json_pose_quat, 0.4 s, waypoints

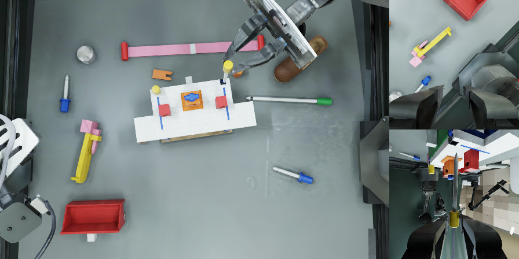R 169 -64 219, -58 77 -24, -80 -60 0, 14. L 13 300 204, 0 12 -99, -64 76 9, 25. Camera 24 -4 714, 7 0 -100, 0 -100 -1
{"right": {"position": [0.169, -0.064, 0.219], "rotation": [0.273, -0.706, 0.353, 0.550], "gripper": 0.014}, "left": {"position": [0.013, 0.300, 0.204], "rotation": [0.020, -0.339, 0.939, 0.056], "gripper": 0.025}}

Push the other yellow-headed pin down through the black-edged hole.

{"right": {"position": [0.172, -0.067, 0.206], "rotation": [0.279, -0.694, 0.352, 0.563], "gripper": 0.000}, "left": {"position": [0.012, 0.301, 0.204], "rotation": [0.019, -0.338, 0.939, 0.055]}}
